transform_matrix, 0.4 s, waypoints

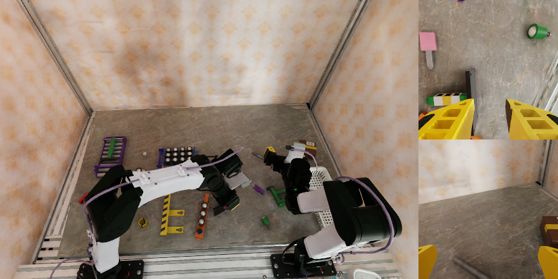R 373 -307 128, 97 -10 -21, -13 -98 -13, 93. L 200 -84 92, -2 -42 -91, -87 -43 22, 31. Camera -119 16 833, 62 -4 -78, -5 -100 2
right matrix: 0.191 -0.134 0.972 0.373 -0.159 -0.982 -0.104 -0.307 0.969 -0.135 -0.209 0.128; gripper: 0.093
left matrix: 0.484 -0.875 -0.025 0.200 -0.801 -0.432 -0.415 -0.084 0.352 0.221 -0.909 0.092; gripper: 0.031

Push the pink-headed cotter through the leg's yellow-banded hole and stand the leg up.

right matrix: 0.191 -0.134 0.973 0.373 -0.159 -0.982 -0.104 -0.307 0.969 -0.135 -0.208 0.128
left matrix: 0.516 -0.854 -0.067 0.222 -0.818 -0.468 -0.334 -0.076 0.254 0.227 -0.940 0.081; gripper: 0.030
